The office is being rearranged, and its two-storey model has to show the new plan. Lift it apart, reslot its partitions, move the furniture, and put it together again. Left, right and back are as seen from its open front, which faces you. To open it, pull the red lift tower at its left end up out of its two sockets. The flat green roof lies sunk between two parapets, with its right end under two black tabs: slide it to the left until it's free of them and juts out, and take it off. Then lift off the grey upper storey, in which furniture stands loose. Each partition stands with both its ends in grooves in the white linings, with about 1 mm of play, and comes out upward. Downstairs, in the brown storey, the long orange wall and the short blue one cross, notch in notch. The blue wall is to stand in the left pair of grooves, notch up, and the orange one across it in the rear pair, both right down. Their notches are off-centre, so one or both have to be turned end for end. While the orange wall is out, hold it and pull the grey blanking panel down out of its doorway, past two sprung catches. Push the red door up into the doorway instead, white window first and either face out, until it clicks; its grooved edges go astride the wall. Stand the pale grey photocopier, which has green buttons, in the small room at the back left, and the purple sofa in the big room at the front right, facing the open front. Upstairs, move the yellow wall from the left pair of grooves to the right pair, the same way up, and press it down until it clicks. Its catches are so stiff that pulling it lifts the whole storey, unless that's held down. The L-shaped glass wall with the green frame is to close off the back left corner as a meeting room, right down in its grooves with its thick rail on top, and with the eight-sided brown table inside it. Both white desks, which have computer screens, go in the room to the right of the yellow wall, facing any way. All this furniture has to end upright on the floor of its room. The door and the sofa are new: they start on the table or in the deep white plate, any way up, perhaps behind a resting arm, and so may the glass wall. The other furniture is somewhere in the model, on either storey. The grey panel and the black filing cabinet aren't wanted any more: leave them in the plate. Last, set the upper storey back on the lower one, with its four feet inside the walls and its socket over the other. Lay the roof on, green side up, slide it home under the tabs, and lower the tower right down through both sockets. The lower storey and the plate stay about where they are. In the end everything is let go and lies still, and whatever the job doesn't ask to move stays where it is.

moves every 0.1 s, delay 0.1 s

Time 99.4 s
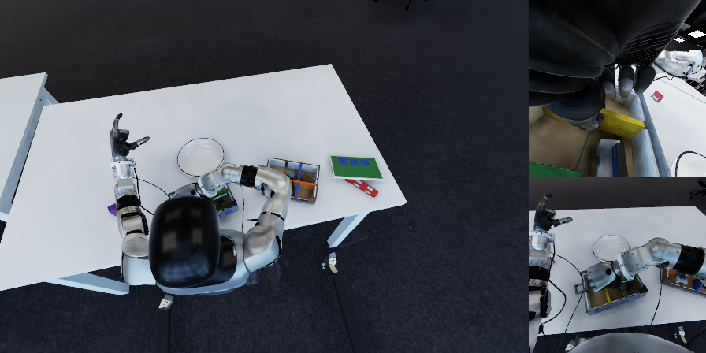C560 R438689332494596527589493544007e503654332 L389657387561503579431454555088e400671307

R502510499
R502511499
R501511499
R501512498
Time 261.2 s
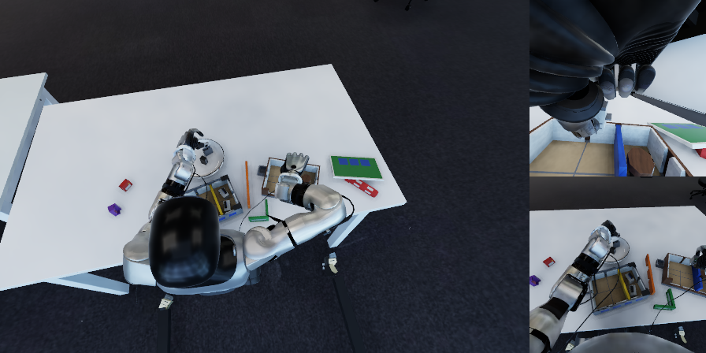C560 R518683366506593535481536409023e534635306 L440681394562563547446492584033e420669317

R490504504499477499490 L498498501
R491504504500476499490 L498498501
R491504504500476499490 L499499500
R491504504500476499490
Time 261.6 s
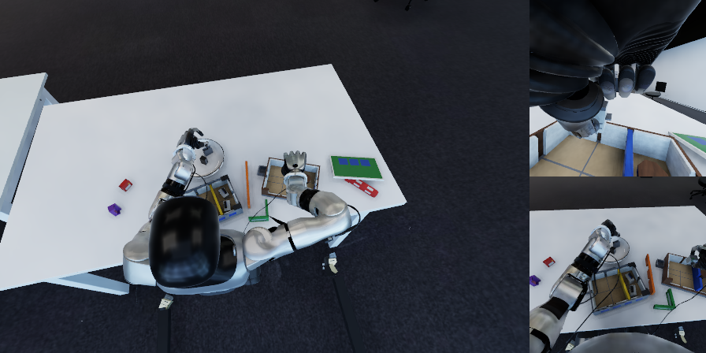C560 R516684367496593536505536407023e536635302 L440681395562563547446491584033e420669317

R491504504499476499490
R492504504499477499490
R493505503499477499490
R493505503499477500490
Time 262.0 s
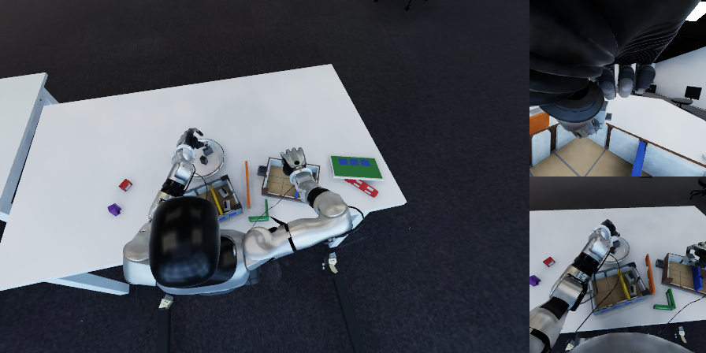C560 R513684369487593534530536412023e536636303 L440681395561564547446491583033e420669317

R493504503499477500490
R495503503499478500490
R495503503499479500490
R496503503499479500490
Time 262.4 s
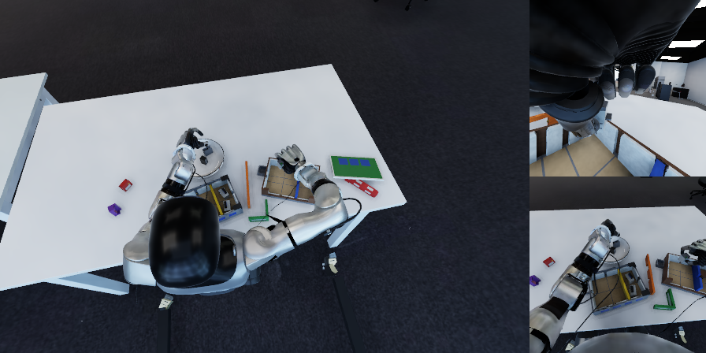C560 R511686370480593529551536421023e534637308 L440680395561563547446491583033e420669317

R497501503500481500490
R498500504500482501490
R500498503501489501490
R503497502501496501490
